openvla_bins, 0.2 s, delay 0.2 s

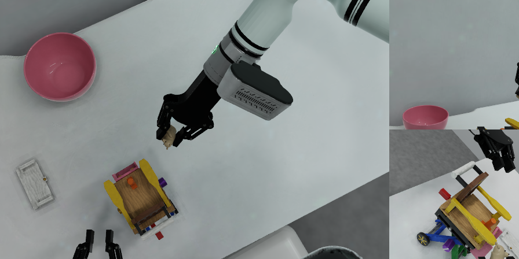R -40 8 759, -55 63 55, -84 -37 -41, 24. L -147 169 719, 0 -93 37, 100 -1 -4, 23. Camera 949, 0 -23 -97

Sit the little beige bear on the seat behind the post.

128 128 128 128 128 128 0 127 126 123 126 102 142 95
